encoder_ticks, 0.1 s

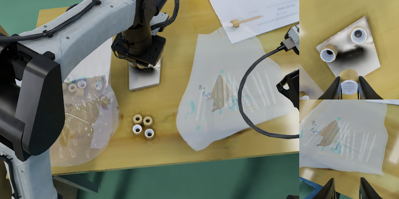R joints -3 61 62 -66 -15 -29, 238 -218 194, 41 25 -88, 49 -87 -1, 28. L joints -29 116 93 -64 -3 -7, 355 63 72, 8 1 -100, -37 -93 -4, 20. Camera 0 1 700, 38 6 -92, 3 -100 -5
2016,2744,2750,1298,1873,1718,28,1722,3369,3110,1324,2018,1971,20

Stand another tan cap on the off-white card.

2016,2744,2750,1298,1873,1718,28,1731,3415,3163,1274,2044,1984,13
